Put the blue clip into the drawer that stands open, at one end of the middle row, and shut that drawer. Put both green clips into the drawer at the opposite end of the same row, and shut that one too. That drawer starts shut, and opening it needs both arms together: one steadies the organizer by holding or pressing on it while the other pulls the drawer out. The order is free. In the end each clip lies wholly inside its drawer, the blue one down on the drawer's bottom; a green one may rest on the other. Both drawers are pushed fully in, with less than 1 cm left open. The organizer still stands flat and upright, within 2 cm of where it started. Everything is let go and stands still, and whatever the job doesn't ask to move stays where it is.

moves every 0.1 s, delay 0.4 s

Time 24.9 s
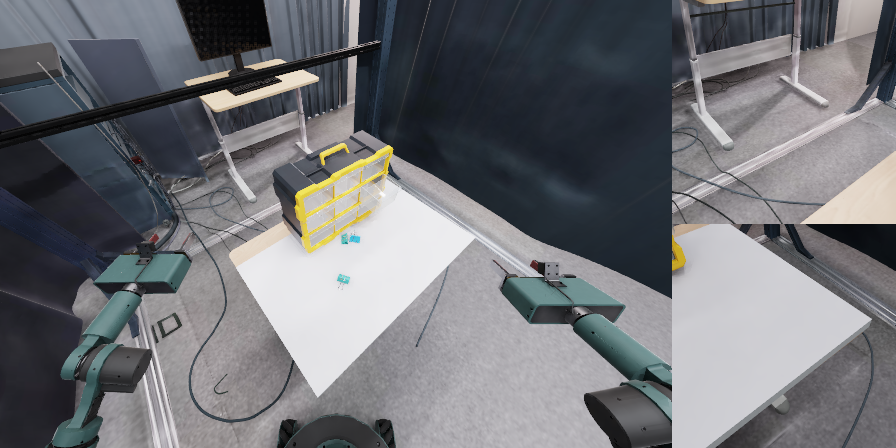C551 R605615320498545590600502501086e617628197 L398616339499515599600498502086e401632199 E500551

B506482517
B506482517
B506482517
B505482517
B505482517
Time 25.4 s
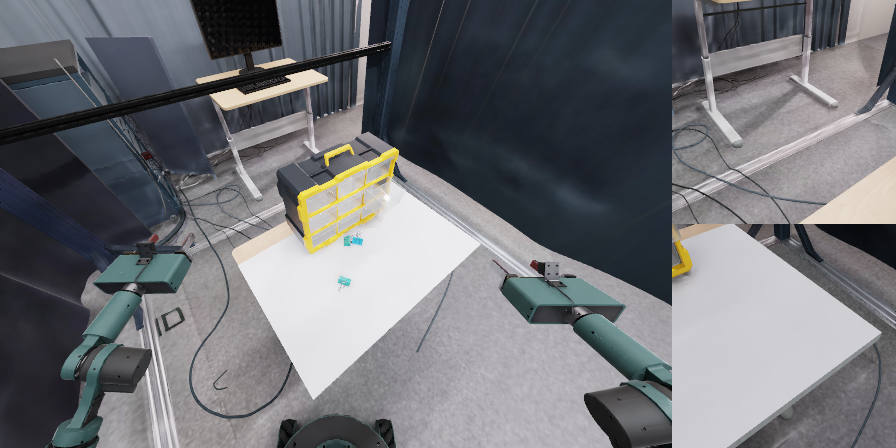C551 R603617318498545590600502501086e615630195 L396618336499515599600498502086e400634196 E500551

B505482517
B506482517
B506482517
B506482517
B506482517
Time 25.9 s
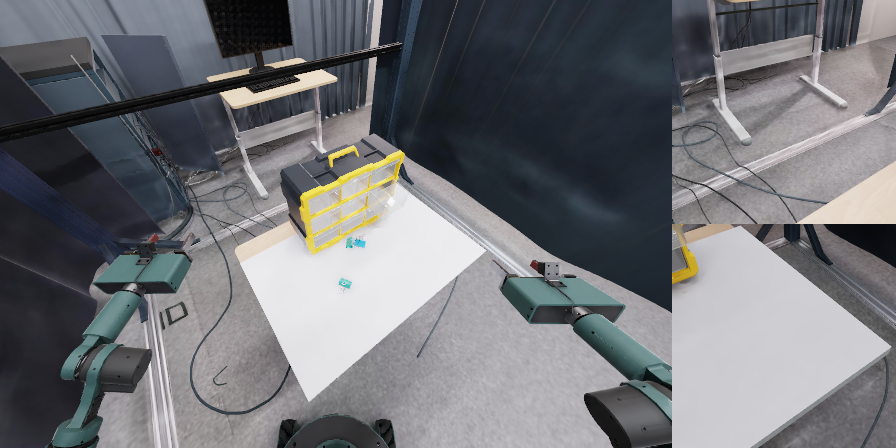C551 R603619317498545590600502501086e615631194 L396620336499515599600498501086e400635196 E500551

B506482517
B506481517
B506481517
B506481517
B506482517
